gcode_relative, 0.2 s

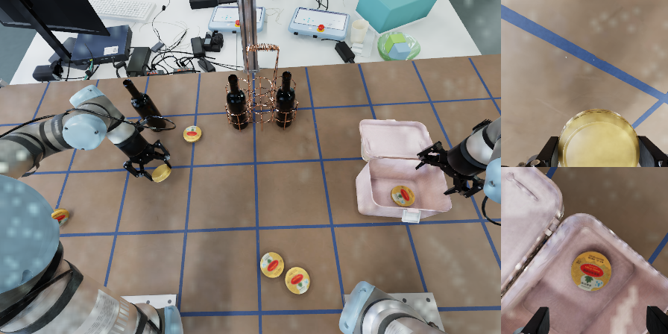R 406 -488 164, -1 0 -100, -83 -55 1, 88. L 502 328 63, -35 -34 -87, 54 -83 11, 72. Camera 183 -16 789, 41 4 -91, -2 -100 -5

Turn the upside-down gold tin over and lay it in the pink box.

T1 G91 G1 X0.0 Y0.0 Z0.0 A0.0 B0.0 C0.0 S87.7
T2 G91 G1 X-15.1 Y-37.9 Z29.1 A-2.7 B9.4 C3.4 S31.5
